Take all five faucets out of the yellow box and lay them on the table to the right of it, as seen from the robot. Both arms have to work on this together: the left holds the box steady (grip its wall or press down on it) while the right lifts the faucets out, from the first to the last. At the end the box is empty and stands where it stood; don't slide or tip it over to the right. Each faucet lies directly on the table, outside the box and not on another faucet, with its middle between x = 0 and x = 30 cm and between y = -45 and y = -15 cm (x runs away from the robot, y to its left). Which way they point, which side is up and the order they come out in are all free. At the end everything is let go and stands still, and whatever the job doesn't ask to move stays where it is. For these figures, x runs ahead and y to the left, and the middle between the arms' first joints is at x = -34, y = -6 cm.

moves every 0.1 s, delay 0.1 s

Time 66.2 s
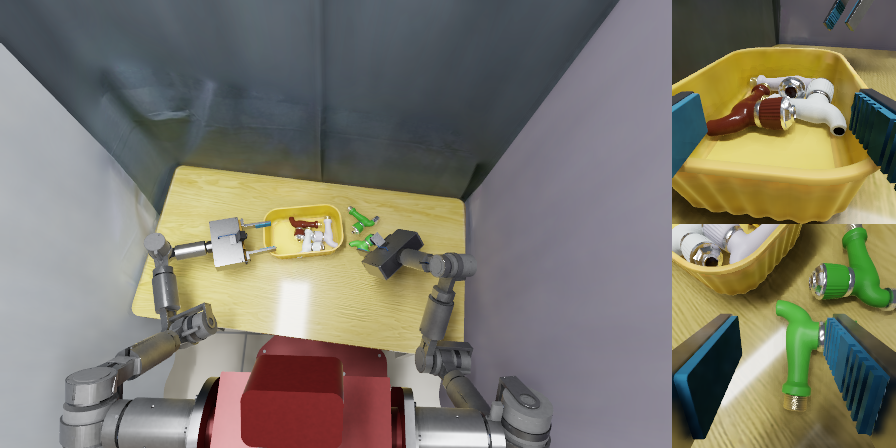C568 R524759340455579542573505568042e559742261 L454764350596512524525499403074e404739274

R495499503501499500500e499499502 L499506499
R482497509502497500500e497496506 L499506499
R464496516503496500500e493492511 L499506498
R449494521504494501500e490488516 L499506499
R440494522505493500500e488484519 L498506499
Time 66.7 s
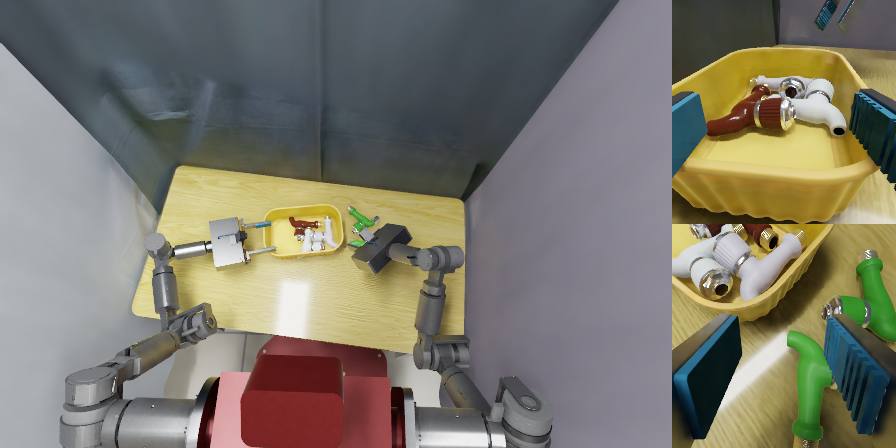C568 R510758346452577542569503572042e557738265 L454764350596512525525499403074e404739274

R436496521505493499500e487482521 L498506499
R438500520506493497500e486480521 L499506498
R445503518506495496500e487480519 L499506498
R454505516506496496500e488481516 L499506499
R466505515506497496500e490483513 L499506499
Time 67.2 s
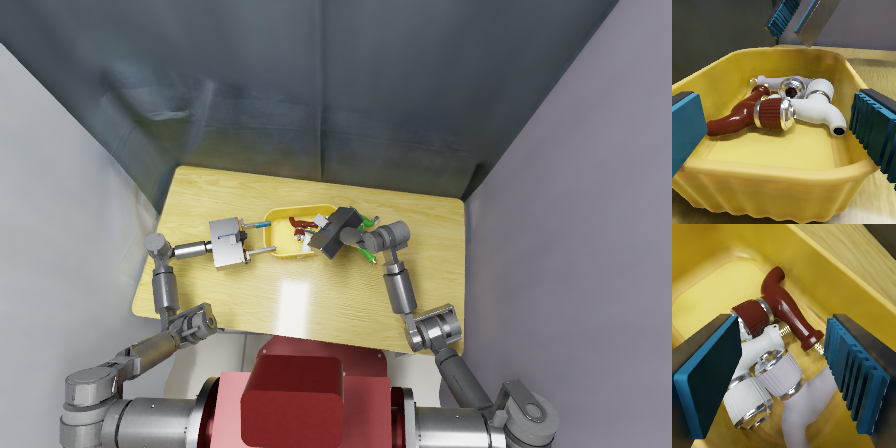C568 R480759357452575545561492579042e551730274 L454764350596512525525499403074e404739274

R477505512505499497500e493487510 L499506498
R487503507503500498500e496492506 L498506499
R496501503e498497502 L498506499
L499506498
L499506498
